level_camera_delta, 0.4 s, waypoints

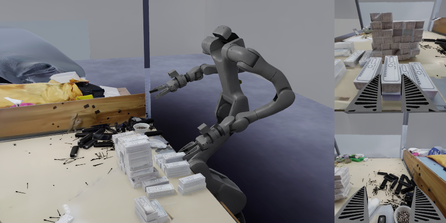R -91 624 2040, -88 36 -31, -33 0 94, 119. L 85 845 1601, -84 43 -33, -36 0 93, 53. Camera 921, 0 34 94, 100 0 0

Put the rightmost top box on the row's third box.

R500500500500500500501 L498515500500501500494
